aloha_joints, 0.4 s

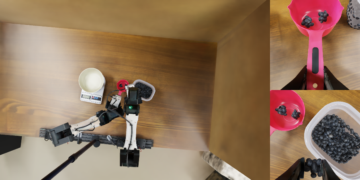R joints 3 84 58 -44 1 -18, 322 -237 112, 35 0 -94, 34 -93 13, 21. L joints -62 117 69 -12 -30 -38, 286 -124 40, 64 -17 -75, -27 -96 -2, 20. Camera 271 -250 1342, 7 1 -100, 10 -99 0
[-1.086, 2.037, 1.207, -0.206, -0.518, -0.666, 0.22, 0.052, 1.463, 1.007, -0.768, 0.023, -0.316, 0.23]

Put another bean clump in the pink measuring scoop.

[-1.086, 2.037, 1.207, -0.206, -0.518, -0.666, 0.00, 0.161, 1.668, 1.239, -0.845, 0.030, -0.018, 0.21]
